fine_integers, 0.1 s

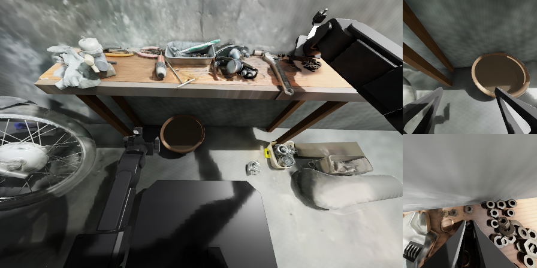R 765 -391 13, 68 -7 -73, -11 -99 -1, 14. L 477 280 -233, 86 11 -51, 2 -98 -17, 99. Base. Camera 218 21 267, 50 -2 -87, 0 -100 3
76494,-39061,1317,28819,-1689,11467,1370,47665,28044,-23343,-25930,1056,-14644,9887,0,0,0

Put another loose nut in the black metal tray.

76089,-38822,2751,28912,-1702,11289,465,47665,28042,-23344,-25935,1062,-14642,9883,0,0,0
